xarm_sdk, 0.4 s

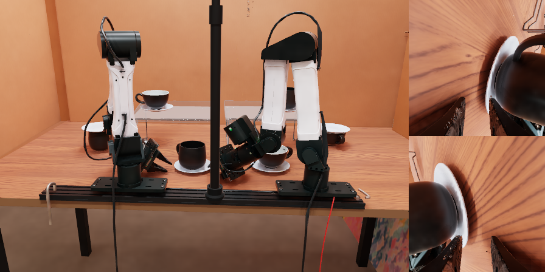R 151 23 21, 52 62 -58, -37 -45 -81, 26. L 179 179 21, 37 -73 -58, 23 -53 81, 27. Camera -806 8 443, 95 5 -31, 5 -100 0
right.set_servo_cartesian([150.5, 23.0, 20.7, -125.6, -0.5, -39.5])
right.set_gripper_position(229)
left.set_servo_cartesian([178.9, 179.4, 21.2, 125.5, -1.6, 25.9])
left.set_gripper_position(235)

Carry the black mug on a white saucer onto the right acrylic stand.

right.set_servo_cartesian([162.1, 37.9, 10.0, -126.6, -0.2, -39.0])
right.set_gripper_position(224)
left.set_servo_cartesian([180.0, 161.7, 11.1, 126.1, 0.9, 25.8])
left.set_gripper_position(188)
